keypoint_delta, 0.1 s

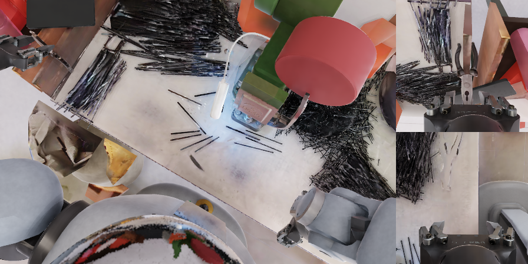R 207 817 -21, 0 100 1, -52 0 -85, 78. L -361 743 376, 32 72 61, -89 1 46, 45. Camera 920, 0 98 21, 100 0 0

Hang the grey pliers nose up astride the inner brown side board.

R500500500502500504498500496 L497488493495501501503501496
